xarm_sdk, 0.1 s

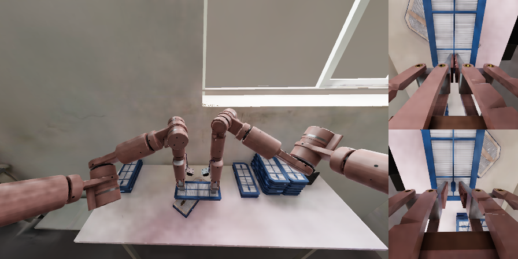R 422 -75 99, 0 0 -100, 100 -2 0, 21. L 425 66 102, 0 1 -100, -100 2 0, 2. Base. Camera 54 0 645, 85 2 -53, 1 -100 -2
right.set_servo_cartesian([422.5, -75.1, 99.1, -179.8, -0.1, 89.1])
right.set_gripper_position(214)
left.set_servo_cartesian([425.1, 66.5, 102.2, -179.9, 0.3, -91.1])
left.set_gripper_position(21)
base.move(0.0, 0.0, 0.0)

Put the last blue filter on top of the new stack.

right.set_servo_cartesian([422.6, -75.4, 97.8, -179.8, 0.0, 89.1])
right.set_gripper_position(0)
left.set_servo_cartesian([425.1, 66.5, 102.2, -179.9, 0.4, -90.9])
left.set_gripper_position(0)
base.move(-0.2, 0.1, 0.0)
